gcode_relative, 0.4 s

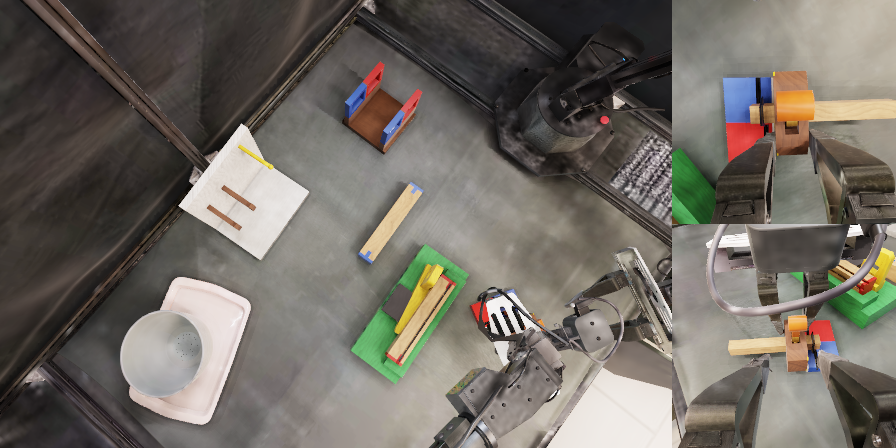R -202 -182 96, 44 80 -40, 87 -49 -1, 35. L -151 -106 38, -13 -26 -96, -88 47 -1, 24. Camera 97 35 766, 12 -14 -98, -77 -64 0

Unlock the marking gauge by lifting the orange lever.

T1 G91 G1 X0.0 Y-0.2 Z-0.8 A0.0 B0.0 C0.0 S35.6
T2 G91 G1 X1.3 Y0.4 Z0.2 A-0.2 B-0.3 C0.1 S0.0
